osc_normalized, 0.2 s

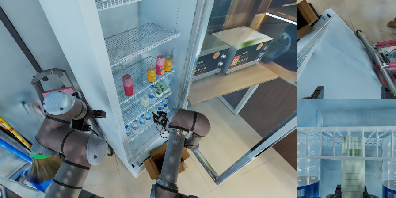R 694 -67 686, 80 60 -1, -60 80 0, 31. L 373 268 1071, 48 1 -88, 2 100 2, 87. Camera -71 -9 1666, 68 -1 -73, -2 -100 -1

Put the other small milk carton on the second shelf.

[-0.001, -0.004, 0.112, 0.000, 0.000, 0.000, 0.99, 0.000, 0.000, 0.000, 0.000, 0.000, 0.000, -0.99]
